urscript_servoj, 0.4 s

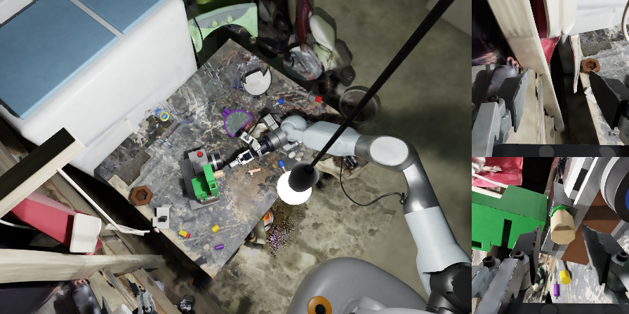R joints -152 -43 83 51 143 -35 -61, 679 -219 92, 46 88 -8, 23 -21 -95, 36. L joints 80 53 -66 -90 -139 37 -14, 660 204 424, 80 -16 -58, -28 -95 -13, 54. Camera 483 17 1099, 17 -28 -94, -85 -53 0
servoj([-2.6501, -0.7542, 1.4528, 0.8905, 2.4998, -0.6162, -1.0621]) # right
rq_move(154) # right
servoj([1.3902, 0.9264, -1.1520, -1.5659, -2.4325, 0.6438, -0.2508]) # left
rq_move(104) # left

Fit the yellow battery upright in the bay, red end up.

servoj([-2.6099, -0.7501, 1.3507, 0.8979, 2.5261, -0.6062, -1.1169]) # right
rq_move(153) # right
servoj([1.3920, 0.9965, -1.0588, -1.5594, -2.1200, 0.6146, 0.0679]) # left
rq_move(149) # left
